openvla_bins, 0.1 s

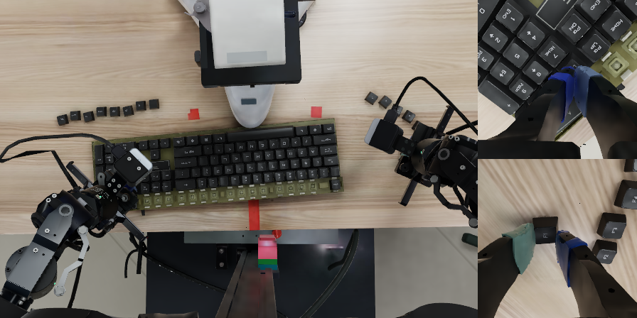R 292 -11 827, 3 -8 100, 42 -90 -9, 16. L -185 53 820, 22 -13 97, 71 70 -7, 0. Camera 853, -4 -7 -100

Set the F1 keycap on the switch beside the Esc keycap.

124 129 120 128 127 123 28 128 128 128 128 128 128 0
